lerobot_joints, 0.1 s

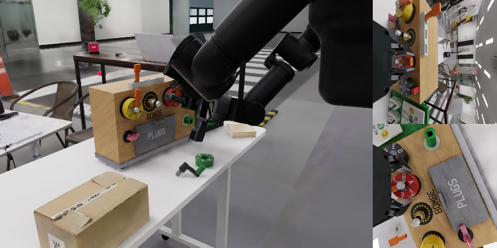R joints -42 -16 97 -61 115 58 54, 552 -79 213, 100 -8 0, 7 93 37, 76. L joints -46 14 -76 -90 65 11 68, 529 -79 269, 91 -8 -42, -9 -100 -1, 34. Camera -128 780 500, 55 -76 -33, -81 -58 0
{"right_j1.pos": -42.0, "right_j2.pos": -16.3, "right_j3.pos": 96.9, "right_j4.pos": -61.3, "right_j5.pos": 114.8, "right_j6.pos": 57.6, "right_j7.pos": 54.3, "right_grip.pos": 72, "left_j1.pos": -45.6, "left_j2.pos": 13.7, "left_j3.pos": -75.7, "left_j4.pos": -90.3, "left_j5.pos": 64.8, "left_j6.pos": 10.8, "left_j7.pos": 68.0, "left_grip.pos": 32}

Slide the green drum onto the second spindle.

{"right_j1.pos": -41.6, "right_j2.pos": -17.2, "right_j3.pos": 97.7, "right_j4.pos": -63.2, "right_j5.pos": 117.3, "right_j6.pos": 58.1, "right_j7.pos": 57.3, "right_grip.pos": 72, "left_j1.pos": -45.3, "left_j2.pos": 14.7, "left_j3.pos": -76.1, "left_j4.pos": -93.1, "left_j5.pos": 65.2, "left_j6.pos": 11.1, "left_j7.pos": 70.1, "left_grip.pos": 33}
